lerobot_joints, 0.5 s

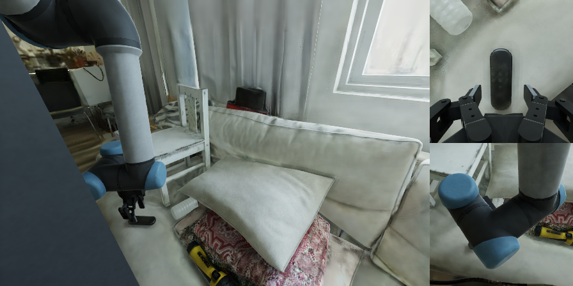R joints -144 31 71 -192 -90 94, 228 335 130, 0 0 -100, -84 -54 0, 59. Camera 47 -237 661, 69 57 -45, 60 -79 -8
{"j1.pos": -143.9, "j2.pos": 31.1, "j3.pos": 70.8, "j4.pos": -191.8, "j5.pos": -90.1, "j6.pos": 93.5, "grip.pos": 70}

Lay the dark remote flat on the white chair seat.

{"j1.pos": -144.4, "j2.pos": 36.4, "j3.pos": 62.3, "j4.pos": -188.6, "j5.pos": -90.1, "j6.pos": 93.1, "grip.pos": 70}
